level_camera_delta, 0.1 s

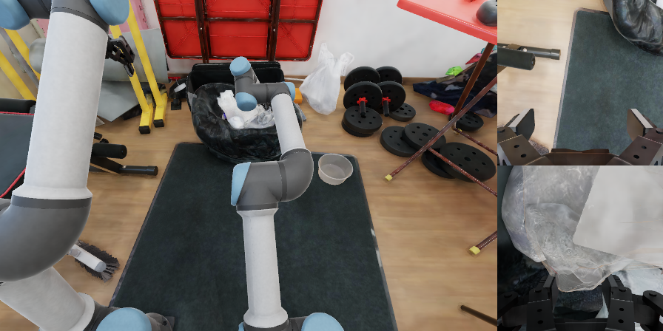R 71 713 970, 36 87 35, -70 0 71, 40. L -362 350 611, 2 98 17, 100 -3 5, 85. Camera 953, 0 77 64, 100 -1 0

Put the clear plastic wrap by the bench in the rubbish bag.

R500496499500500500528 L500500500500500500501
